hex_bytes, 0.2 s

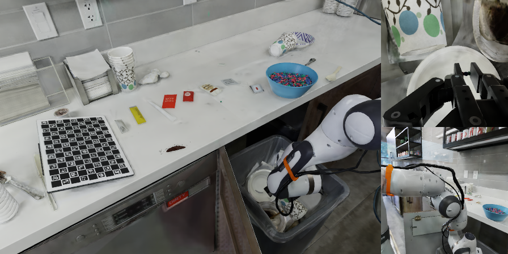R 318 983 662, -11 99 13, -86 -3 -51, 18. Camera 525, -3 65 76, 100 5 0

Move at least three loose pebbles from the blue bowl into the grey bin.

7FB8018457F9805811FEF
